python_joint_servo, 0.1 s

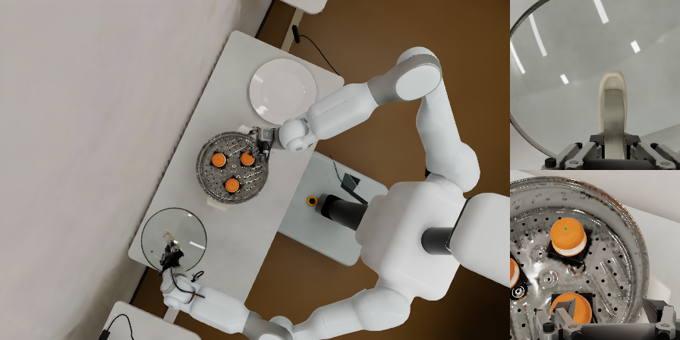R joints 61 66 -109 96 146 -23 23, 591 -46 267, 43 22 -88, 44 -90 -1, 72. L joints -9 -41 43 -42 140 -38 -46, 699 462 169, 44 -22 -87, 43 90 -1, 20. Camera 511 78 1466, 1 -4 -100, -89 -45 1
right.servo_j([1.071, 1.154, -1.908, 1.682, 2.544, -0.403, 0.405])
right.gripper.move(0.072)
left.servo_j([-0.166, -0.722, 0.751, -0.732, 2.438, -0.657, -0.795])
left.gripper.move(0.020)

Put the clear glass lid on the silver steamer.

right.servo_j([1.081, 1.129, -1.923, 1.683, 2.540, -0.398, 0.409])
right.gripper.move(0.073)
left.servo_j([-0.253, -0.706, 0.820, -0.752, 2.458, -0.636, -0.871])
left.gripper.move(0.000)
